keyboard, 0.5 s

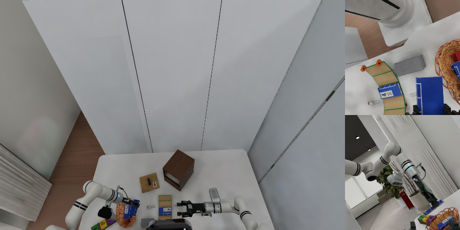R 7 1043 287, -100 1 -3, -2 50 87, 57. L -261 1113 332, 44 90 4, -87 41 27, 42. Camera 1271, -2 72 69, 100 3 0

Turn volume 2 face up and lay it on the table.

R> s1 L> d79 r60 s8 i16 e16 l29 x13
